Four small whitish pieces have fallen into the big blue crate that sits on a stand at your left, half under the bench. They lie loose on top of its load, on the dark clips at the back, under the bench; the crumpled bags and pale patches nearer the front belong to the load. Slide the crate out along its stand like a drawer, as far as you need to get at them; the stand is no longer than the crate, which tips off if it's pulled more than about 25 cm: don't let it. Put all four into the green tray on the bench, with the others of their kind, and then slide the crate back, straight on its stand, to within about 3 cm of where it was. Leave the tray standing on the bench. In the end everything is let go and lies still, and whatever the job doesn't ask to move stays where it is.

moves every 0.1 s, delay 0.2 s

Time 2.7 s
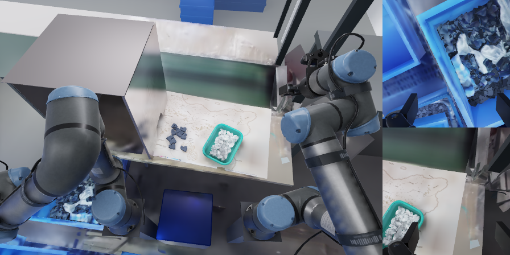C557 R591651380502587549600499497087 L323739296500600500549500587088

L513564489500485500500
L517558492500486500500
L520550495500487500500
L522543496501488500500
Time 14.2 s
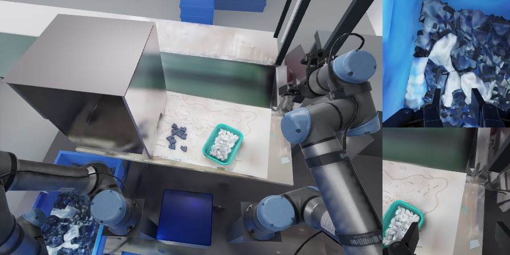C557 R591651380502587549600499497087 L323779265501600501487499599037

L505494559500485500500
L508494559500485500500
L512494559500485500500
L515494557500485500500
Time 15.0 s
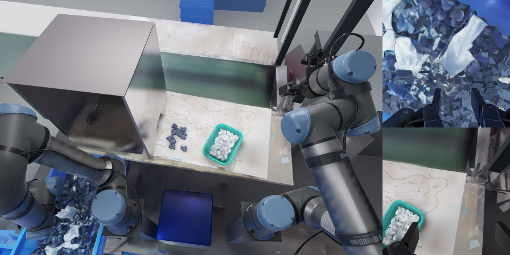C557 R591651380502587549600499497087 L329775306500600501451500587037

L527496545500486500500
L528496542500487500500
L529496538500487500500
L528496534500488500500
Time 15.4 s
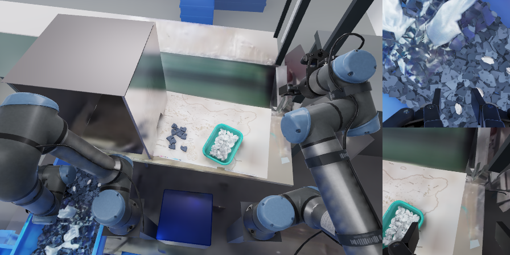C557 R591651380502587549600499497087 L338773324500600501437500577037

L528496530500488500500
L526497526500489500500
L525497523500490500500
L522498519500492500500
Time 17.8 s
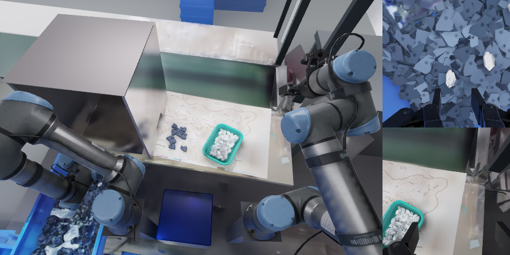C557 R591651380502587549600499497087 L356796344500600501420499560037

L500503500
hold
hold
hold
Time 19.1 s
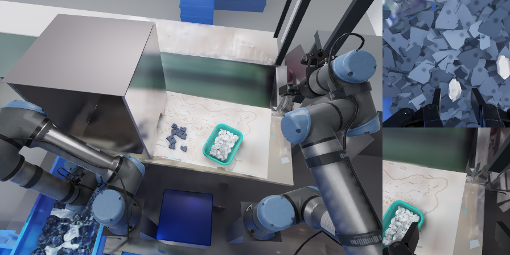C557 R591651380502587549600499497087 L357808344500600501420499560037

L501508500
L500506500
L500506499
L501504499500500500463
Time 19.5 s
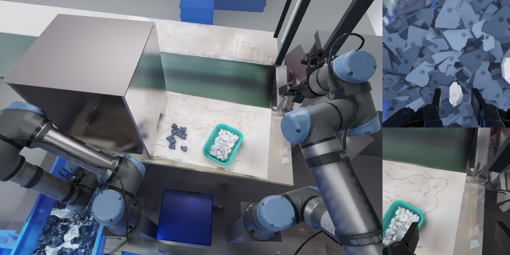C557 R591651380502587549600499497087 L357811344500600500420500560037

L501502499500500500463
L501501500500500500465
L501501500500500500481
L501501500500500500485
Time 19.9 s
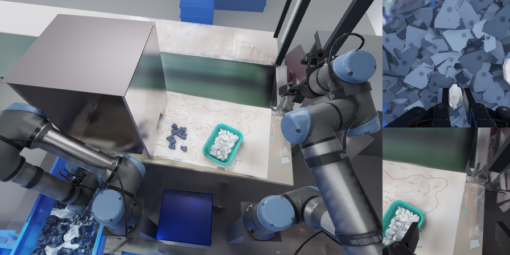C557 R591651380502587549600499497087 L357812344500600500420500560017

L501501499500500500485
L501501499500500500485
hold
hold
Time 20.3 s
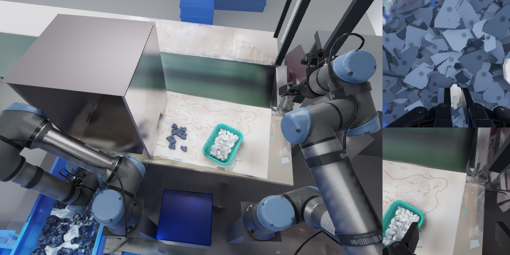C557 R591651380502587549600499497087 L357812344500600500420500560015

hold
hold
L501494499
L501488499
L500483500
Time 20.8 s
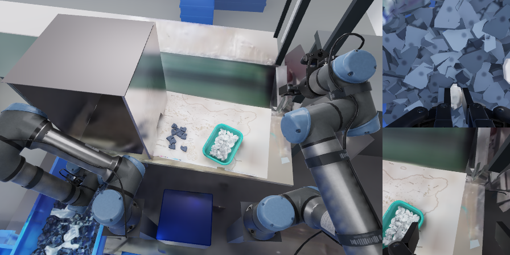C557 R591651380502587549600499497087 L357812344499600500420499560015

L500485500
L500491500
L501497499
hold
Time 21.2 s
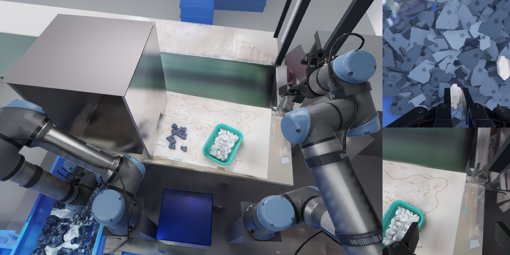C557 R591651380502587549600499497087 L357807344500600500420500560015

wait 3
L500499500
L498495501500499500490
L495489503500497500490
L492482505500495500490
L490475507500494500490
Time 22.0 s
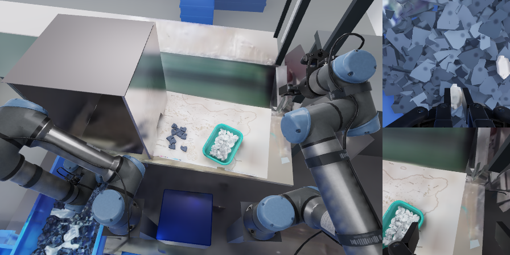C557 R591651380502587549600499497087 L357806344500600500419500559015

L489469508500493500490
L489462509500491501490
L491457509500490501490
L493452509500489501490
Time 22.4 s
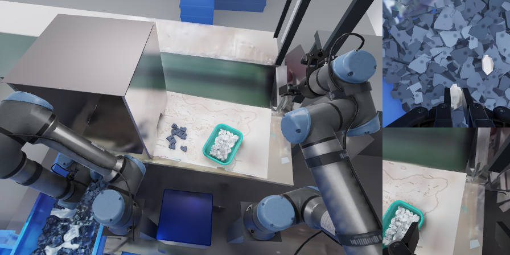C557 R591651380502587549600499497087 L354797346501600500415501553015

L496448508500489500490
L500444507500488500490
L505440505500487501490
L511438504501486501490
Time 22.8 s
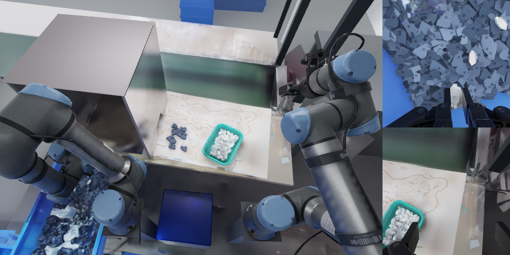C557 R591651380502587549600499497087 L352783349500600500409500542015

L517438501501486501490
L523439499501487500490
L529441497500487500490
L533444495500487500490
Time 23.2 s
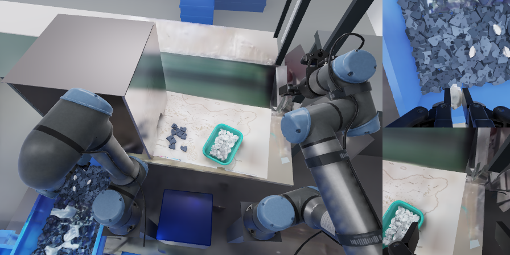C557 R591651380502587549600499497087 L357758350500600500403500525015

L537448492500487501490
L540452489500487501490
L542457487500488501490
L542463486500488500490
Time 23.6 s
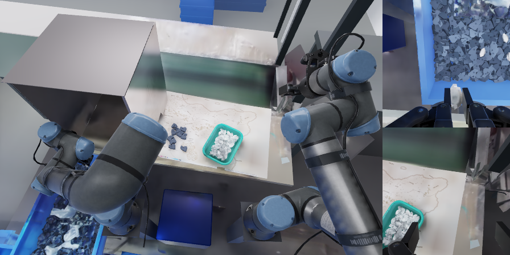C557 R591651380502587549600499497087 L368741348501600500401501511015

L541469486500489500490
L539475486500490501490
L536480487501492501490
L531484488501493501490
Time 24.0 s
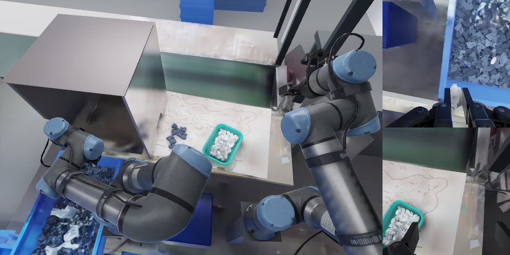C557 R591651380502587549600499497087 L385726342500600500400500494015

L526489490500494500490
L519492493500496500490
L511495495
L504497498
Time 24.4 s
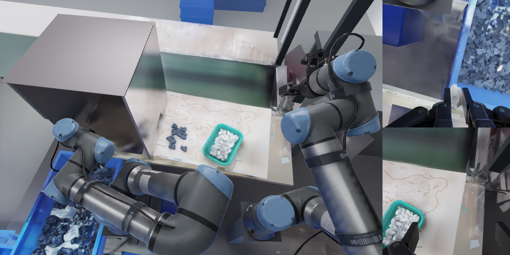C557 R591651380502587549600499497087 L396721338500600500401500486015

L501498500
hold
hold
hold
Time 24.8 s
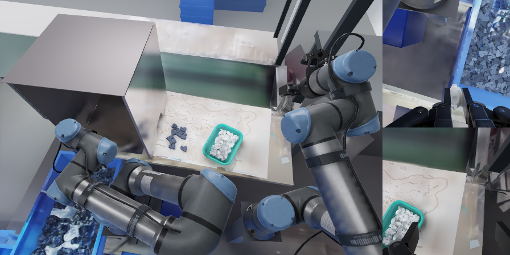C557 R591651380502587549600499497087 L398721337500600500401500485015

hold
L502499501
L506499503500503500490
L512500505500507500490
L519500507500512500490
L526500508500515500490
L533500508500519500490
L539500507500522500490
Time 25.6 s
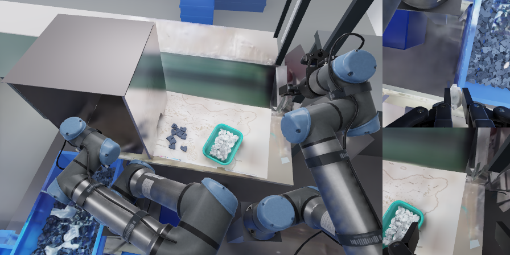C557 R591651380502587549600499497087 L402720339500600500400500492015

L544500505500525500490
L549500502500527500490
L552500498500529500490
L553500492500530500490
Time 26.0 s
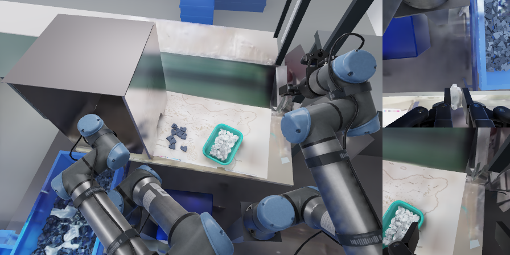C557 R591651380502587549600499497087 L417720342500600500402500522015

L553500487500531500490
L553500481500531500490
L552501476500532500490
L548501471500531500490
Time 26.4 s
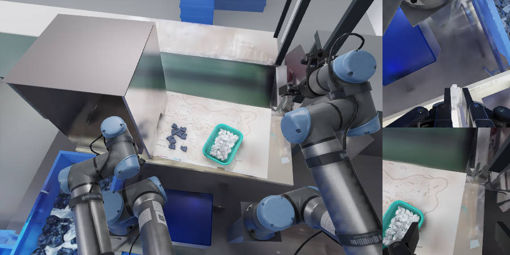C557 R591651380502587549600499497087 L436720339500600500418500557015

L544501468500531500490
L539501465500530500490
L535501463500529500490
L529501463500526500490
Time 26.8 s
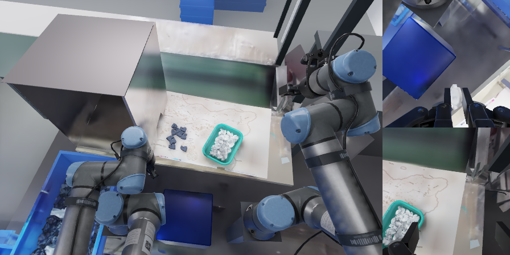C557 R591651380502587549600499497087 L451720330500600501441500581015

L524501464500524500490
L519501466500521500490
L515501470500519500490
L510500475500515500490
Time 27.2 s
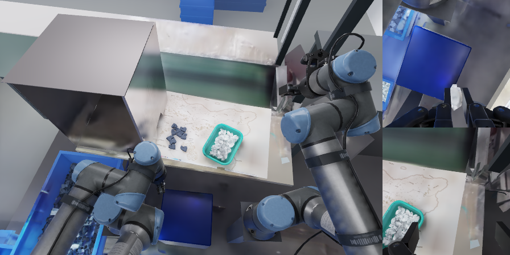C557 R591651380502587549600499497087 L463720317500600501472500596015

L507500482500511500490
L503501488500506500490
L502501495
hold
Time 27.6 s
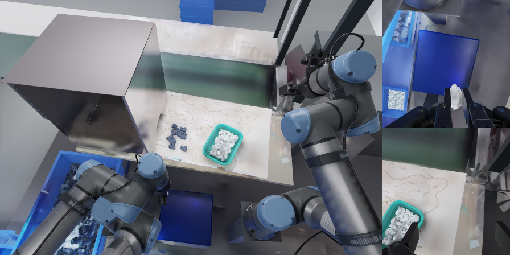C557 R591651380502587549600499497087 L467720307500600501493500600015

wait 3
L501499502
L505495507
L511489515500501500490
L518483525500502500490
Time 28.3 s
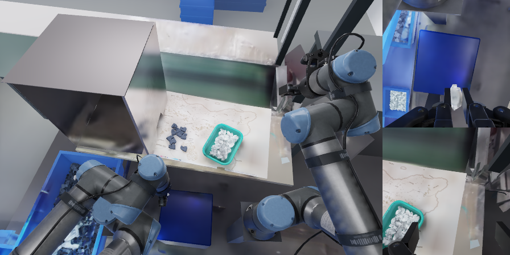C557 R591651380502587549600499497087 L468720307500600501494499600015

L525480534
L532479543500503500490
L539481550
L545486557500503500490
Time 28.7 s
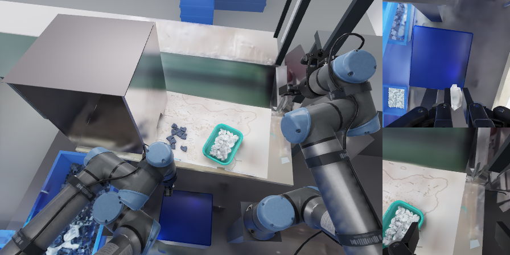C557 R591651380502587549600499497087 L474714316500600500496500600015

L551493563500503500490
L557502567500503500490
L561511570500503500490
L563521569500503500490
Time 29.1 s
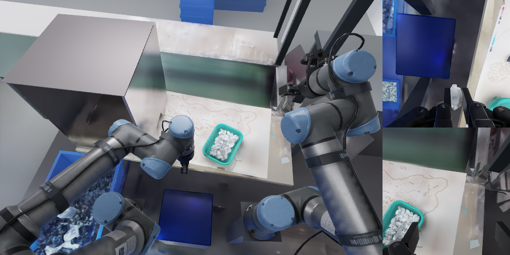C557 R591651380502587549600499497087 L491710337500600500499500600015

L563531567500503500490
L562540563500503500490
L560548558500503500490
L555552551500503500490
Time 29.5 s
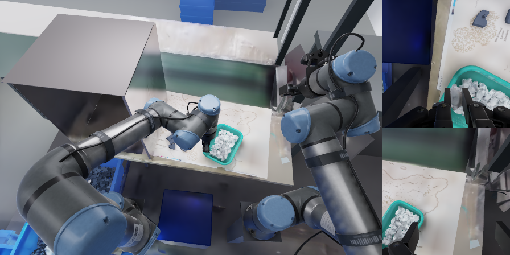C557 R591651380502587549600499497087 L510716359500600500503500600015

L548553543
L541549535500502500490
L533544527
L525534519500502500490
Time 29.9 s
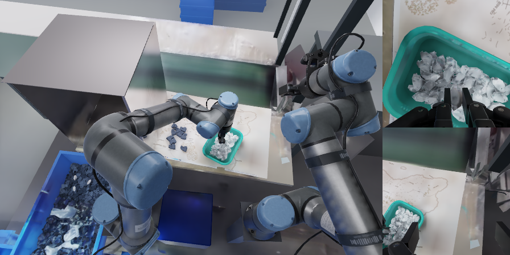C557 R591651380502587549600499497087 L532737380500600500506500600015

L515522511
L507509505
L502502501
hold
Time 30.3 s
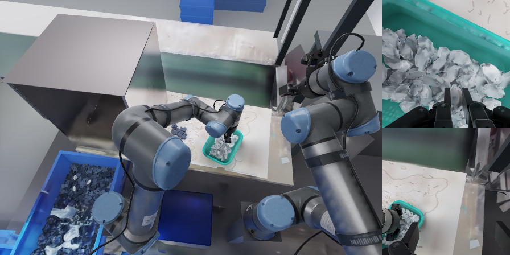C557 R591651380502587549600499497087 L540748386500600500508500600015

hold
hold
L500499501500500500522
L500498500500500500522
L500498500500500500522
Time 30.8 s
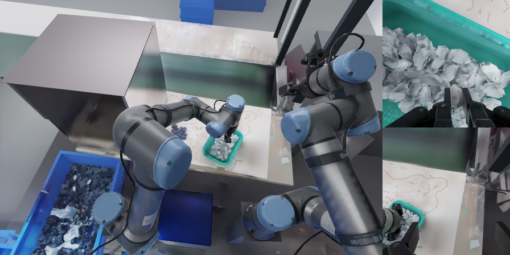C557 R591651380502587549600499497087 L541748386500600500508500600015

L499499500500500500512
hold
hold
hold
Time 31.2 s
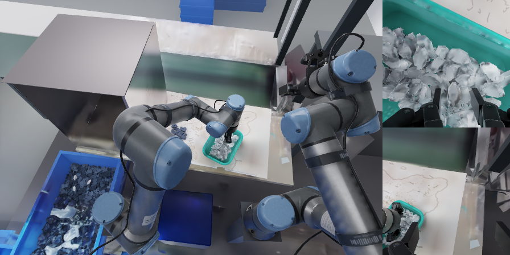C557 R591651380502587549600499497087 L541748386500600500508500600037

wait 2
L498497498
L493488494
L484476487
L474463480500499500500
L465455472500498500500
L458449464500497500500
